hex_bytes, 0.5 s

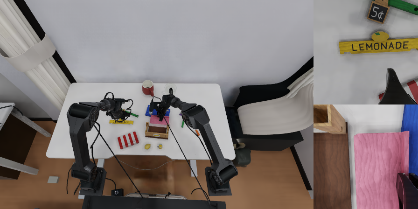R 8 1045 553, -25 97 3, 11 0 99, 4. L -239 981 503, 2 99 16, 100 -1 -7, 29. Camera 1090, -1 85 52, 100 1 0

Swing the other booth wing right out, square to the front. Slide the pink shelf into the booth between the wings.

8287BF81D800800800FFF800800800800800800B3C
